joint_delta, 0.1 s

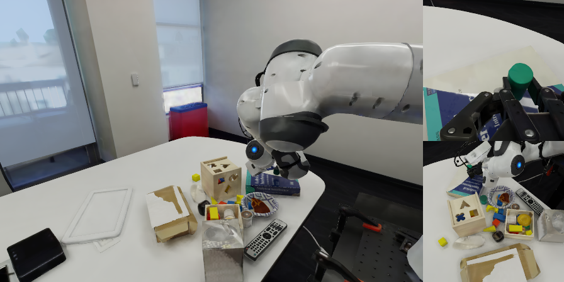R joints 27 83 -55 -110 -30 179 -55, 528 -391 103, 9 -82 -57, -99 -11 0, 29. Camera 155 518 612, 60 -71 -37, -77 -63 -4

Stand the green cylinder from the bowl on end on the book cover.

R480523508519497507496471
